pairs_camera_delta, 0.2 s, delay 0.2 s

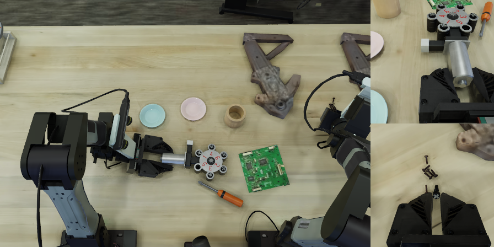R 451 -17 930, 33 -28 90, 89 41 -20, 11. L -46 105 907, 95 19 24, -8 92 -38, 29. Camera 893, -1 -38 -93

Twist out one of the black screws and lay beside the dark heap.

R: position x=+2 y=-9 z=-1 rotation rx=+1.9 ry=-0.1 rz=+0.1 grip=-11 | L: position x=+0 y=+0 z=+0 rotation rx=+0.0 ry=-0.1 rz=+0.1 grip=-29
